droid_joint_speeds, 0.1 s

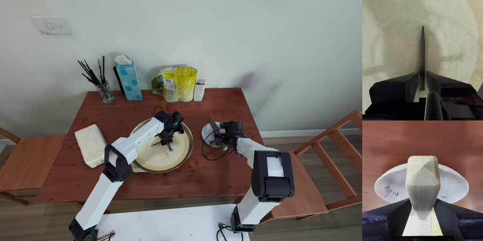R joints -7 98 53 -5 -9 -13, 421 -308 67, 64 12 -76, -19 98 -1, 33. L joints -43 145 142 -81 -17 28, 409 6 77, 25 16 -96, 90 33 29, 12. Camera -71 -67 831, 63 -3 -77, -5 -100 0

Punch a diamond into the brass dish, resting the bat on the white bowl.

[0.00, -0.01, 0.00, -0.01, 0.00, 0.01, 0.44, 0.00, 0.00, 0.01, -0.01, 0.00, 0.00, 0.72]
